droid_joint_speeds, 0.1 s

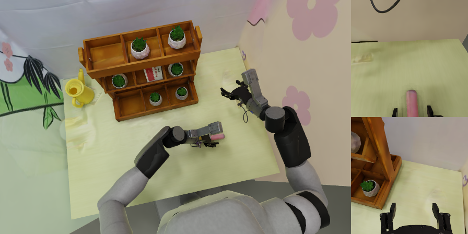R joints -14 36 15 -126 44 57 -4, 458 -303 186, 81 13 -58, 16 -99 0, 70. L joints -32 14 66 -89 -7 33 -46, 293 -189 43, -11 -74 -67, -99 14 0, 59. Camera 182 39 993, 26 -9 -96, -31 -95 0

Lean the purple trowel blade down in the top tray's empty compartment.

[0.00, 0.00, 0.00, 0.00, 0.00, 0.00, 0.00, 0.00, 0.01, -0.08, 0.03, 0.13, 0.02, -0.06, 0.02, 0.18]
